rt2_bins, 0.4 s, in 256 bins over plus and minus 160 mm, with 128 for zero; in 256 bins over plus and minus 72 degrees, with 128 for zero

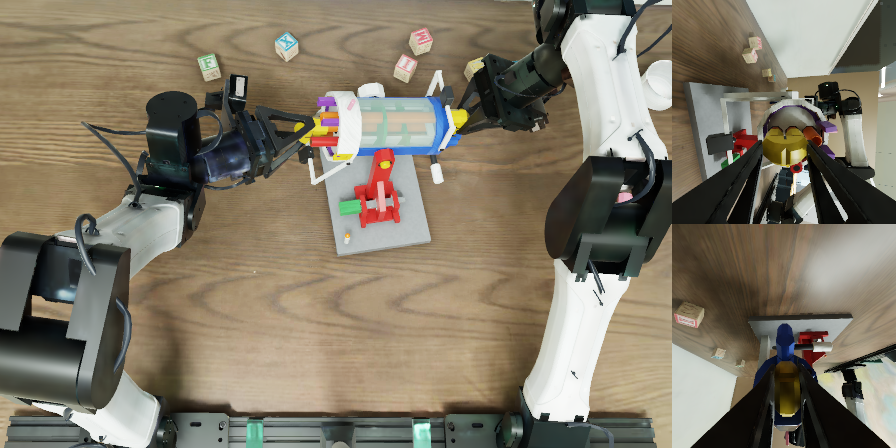R 441 -180 130, -9 54 -84, -99 -16 0, 22. L 402 56 164, 43 -88 -21, 2 -23 97, 45. Camera 40 33 856, 32 -3 -95, 0 -100 4

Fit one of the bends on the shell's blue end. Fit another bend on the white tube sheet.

0 129 127 128 128 128 128 255 128 128 128 128 127 128 103
